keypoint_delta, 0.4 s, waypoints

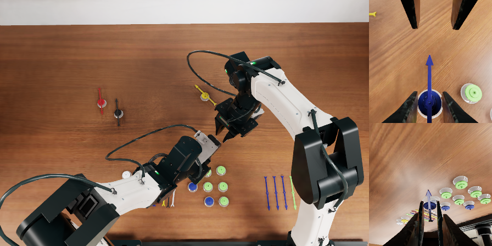R 99 794 293, -31 91 -26, 65 1 -76, 23. L 49 844 253, 52 70 49, 68 1 -74, 24. Camera 897, -1 92 38, 100 1 0

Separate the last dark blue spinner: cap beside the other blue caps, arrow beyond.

R485513488496499496500497488 L504476504495492517529492483
